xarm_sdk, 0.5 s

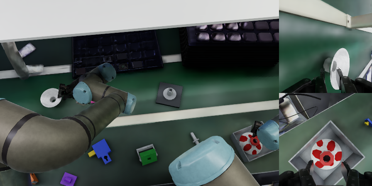R 259 -515 107, -1 0 -100, 50 87 0, 57. L 560 314 44, 3 77 -64, 2 64 77, 25. Camera 72 2 1024, 43 -5 -90, -11 -99 0
right.set_servo_cartesian([259.1, -515.4, 107.5, -179.9, -0.4, 150.0])
right.set_gripper_position(553)
left.set_servo_cartesian([560.5, 314.1, 44.2, 129.5, 0.4, 177.9])
left.set_gripper_position(242)

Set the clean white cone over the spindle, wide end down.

left.set_servo_cartesian([560.1, 318.4, 39.1, 129.4, 0.2, 178.0])
left.set_gripper_position(240)
